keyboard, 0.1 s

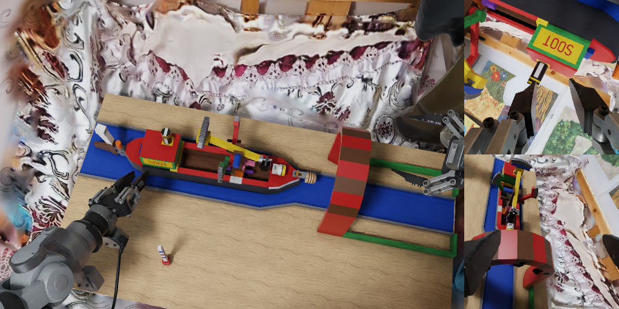R 281 820 380, -72 50 48, 28 -43 86, 91. L -190 1029 407, 40 42 82, -85 50 16, 31. Camera 1290, 0 92 40, 100 0 0

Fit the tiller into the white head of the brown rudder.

L> f2 s6 k3 q3 l2
